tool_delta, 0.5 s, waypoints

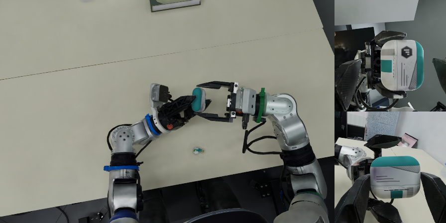R 60 569 182, -99 4 11, 9 -24 97, 54. L 58 571 181, 80 -52 32, -48 -86 -19, 80. Camera 763, -2 96 26, 100 2 0

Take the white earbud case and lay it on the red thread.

R483498474504484502459 L504512459500500500501
